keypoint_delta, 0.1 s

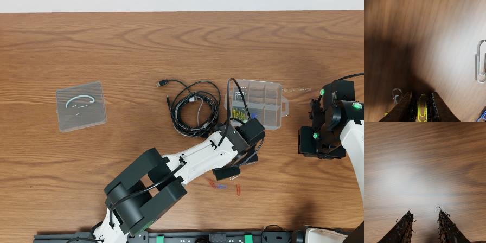R 305 785 194, 0 100 -2, 99 0 -14, 17. L 80 884 178, 0 100 0, 28 0 -96, 7. Camera 897, -3 94 34, 100 3 0

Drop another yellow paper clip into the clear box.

R500500500495500500504500499 L503487504503500509507500496
